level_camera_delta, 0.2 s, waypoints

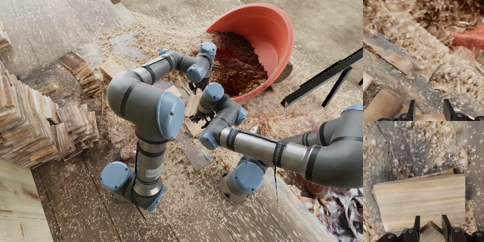R 116 902 504, -8 99 14, -89 0 -45, 32. L 121 900 667, -3 100 -9, 95 0 -31, 42. Camera 984, 2 88 48, 100 -2 0

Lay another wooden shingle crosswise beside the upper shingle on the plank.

R500498516500489500468 L485500510500494500501
